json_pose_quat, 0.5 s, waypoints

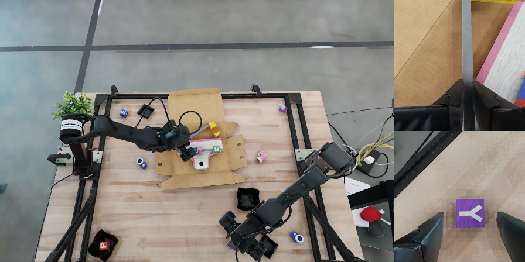R -280 -125 35, -32 34 -89, 72 69 0, 48. L 127 49 58, 45 -50 -74, -82 -55 -13, 9. Camera -305 10 1041, 43 0 -90, -1 -100 0
{"right": {"position": [-0.280, -0.125, 0.035], "rotation": [0.218, -0.380, -0.894, -0.095], "gripper": 0.048}, "left": {"position": [0.127, 0.049, 0.058], "rotation": [0.112, 0.812, -0.460, 0.341], "gripper": 0.009}}

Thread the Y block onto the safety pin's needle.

{"right": {"position": [-0.287, -0.119, 0.020], "rotation": [0.220, -0.380, -0.893, -0.093], "gripper": 0.014}, "left": {"position": [0.126, 0.049, 0.058], "rotation": [0.112, 0.812, -0.460, 0.340], "gripper": 0.000}}
